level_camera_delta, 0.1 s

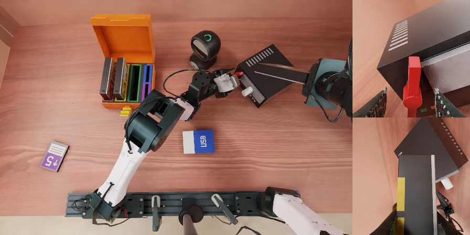R 326 478 259, 10 78 62, -12 63 -77, 26. L 204 722 402, 85 12 51, 42 43 -80, 46. Camera 787, -2 95 31, 100 2 0

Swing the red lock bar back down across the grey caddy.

R500500500500500500474 L500500500500500500463
